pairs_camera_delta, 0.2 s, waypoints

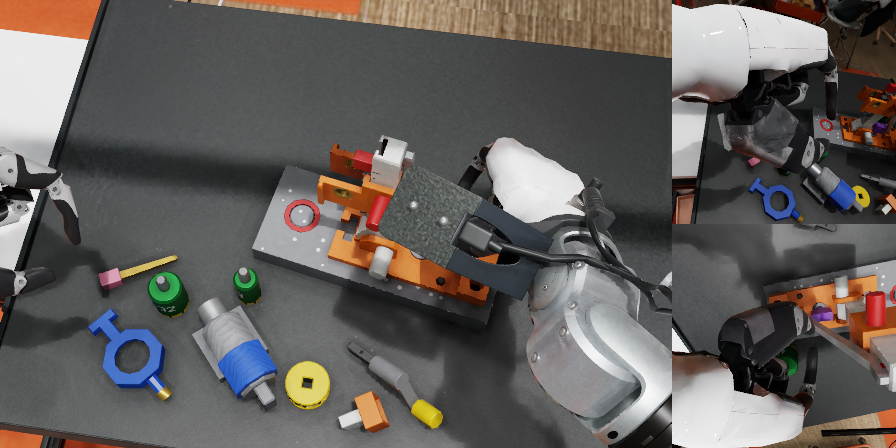R 95 -10 687, -44 21 87, 33 -86 38, 18, tips 10 88 181, 0 121 181, -11 82 116, -28 85 117, -46 87 119. L -193 23 586, 71 49 50, -51 85 -12, 23, tips 6 -83 183, -4 -124 180, -16 -84 118, -33 -83 117, -51 -87 118. Camera 765, 0 -41 -91

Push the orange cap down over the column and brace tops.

R: position x=+2 y=-5 z=-4 rotation rx=+0.7 ry=+0.1 rz=+0.6 grip=+9 thumb thumb_x=+0 thumb_y=+1 thumb_z=+0 index index_x=+0 index_y=-1 index_z=+0 | L: position x=+0 y=+0 z=+0 grip=+5 thumb thumb_x=+0 thumb_y=-1 thumb_z=+0 index index_x=+0 index_y=+1 index_z=+0 middle middle_x=+0 middle_y=+0 middle_z=+0
